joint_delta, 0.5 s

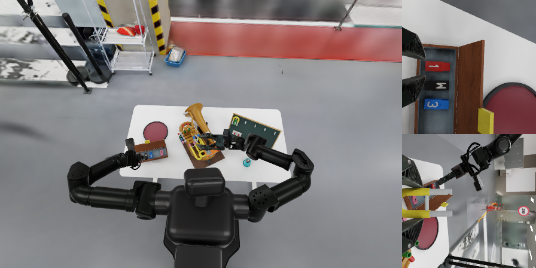R joints -78 -61 97 -118 -66 -2 21, 400 39 286, 14 96 -25, 99 -14 0, 45. L joints 5 99 -30 -117 123 15 37, 357 447 60, 36 11 -93, 30 -96 0, 26. Camera -147 -10 1415, 47 3 -88, 5 -100 -1

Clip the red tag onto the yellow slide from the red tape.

R500500500500500500500487 L505425536556448562505501
